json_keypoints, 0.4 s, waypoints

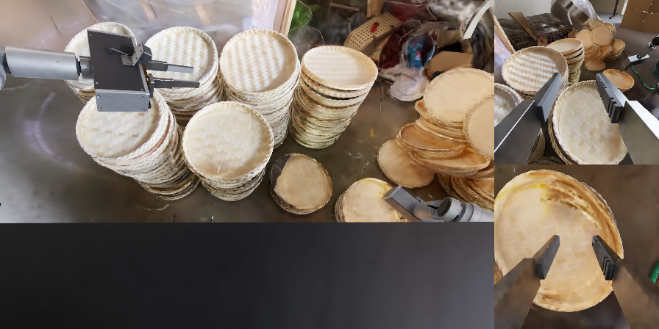R 356 -512 174, 22 -25 -94, -74 -67 0, 38. L 531 117 605, 33 -85 -42, -93 -36 0, 38. Base. Camera 145 0 961, 45 0 -89, 0 -100 0
{"right": {"points": [329.0, -482.1, 287.2, 377.4, -492.5, 174.2, 334.6, -530.9, 174.0]}, "left": {"points": [490.9, 218.9, 654.7, 503.6, 106.9, 604.4, 557.7, 127.9, 604.7]}, "base": [0.0, 0.0, 0.000]}

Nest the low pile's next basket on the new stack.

{"right": {"points": [321.7, -498.3, 288.6, 370.3, -508.9, 175.6, 327.0, -547.5, 175.5]}, "left": {"points": [491.0, 219.0, 654.8, 503.7, 106.9, 604.5, 557.8, 128.0, 604.8]}, "base": [0.0, 0.0, -0.001]}
